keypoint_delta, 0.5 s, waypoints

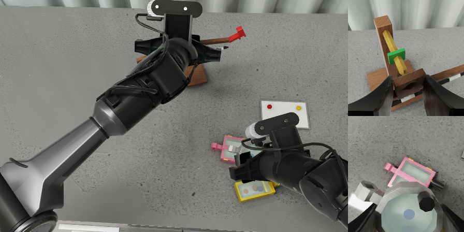R 133 617 230, -29 82 48, 94 17 29, 58. L -5 502 429, 13 61 78, 99 0 -16, 29. Camera 715, -4 88 47, 100 4 0

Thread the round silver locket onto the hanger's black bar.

R488524560515398593425420552 L468463447468502505526502495
